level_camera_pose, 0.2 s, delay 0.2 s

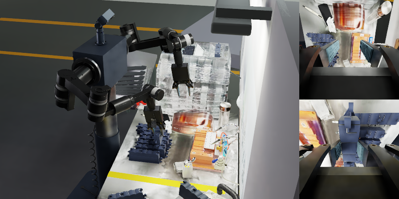R 50 1247 1810, 18 96 23, -97 14 18, 34. L 205 1067 1960, 19 97 17, 97 -15 -18, 54. Base. Head 8 45. Camera 1425, 0 49 87, 100 0 0
R512812702518596523403514518034 L551767740519597517597485482054 B500500500 E500500

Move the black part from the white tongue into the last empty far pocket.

R512812702518596523403514518029 L550769739518597517597484483056
